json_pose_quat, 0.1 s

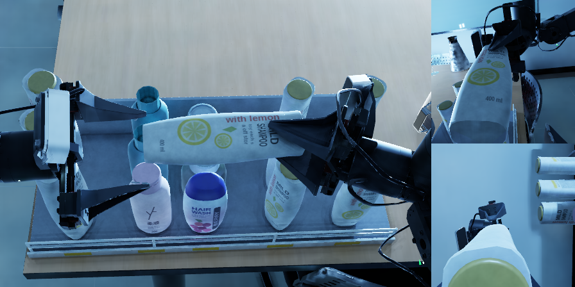R 338 -98 339, 33 94 -1, -2 -1 -100, 38. L 322 66 339, 9 -100 0, -98 -9 -19, 84. Camera 5 1 872, 52 -4 -85, -1 -100 4
{"right": {"position": [0.338, -0.098, 0.339], "rotation": [0.693, -0.700, 0.126, -0.113], "gripper": 0.038}, "left": {"position": [0.322, 0.066, 0.339], "rotation": [0.425, 0.474, -0.524, 0.566], "gripper": 0.084}}

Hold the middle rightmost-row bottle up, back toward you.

{"right": {"position": [0.339, -0.098, 0.338], "rotation": [0.693, -0.700, 0.127, -0.112], "gripper": 0.000}, "left": {"position": [0.332, 0.033, 0.337], "rotation": [0.441, 0.478, -0.513, 0.561], "gripper": 0.085}}
